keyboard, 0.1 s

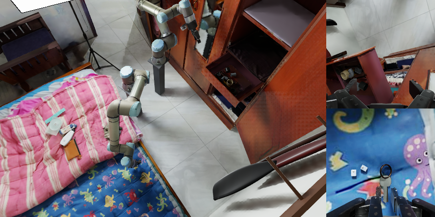R -257 1969 408, 18 98 12, 91 -21 36, 19. L 269 1248 1231, 41 82 -41, -14 50 85, 88. Camera 1888, -1 89 45, 100 1 0

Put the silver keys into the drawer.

R> x2 L> x1
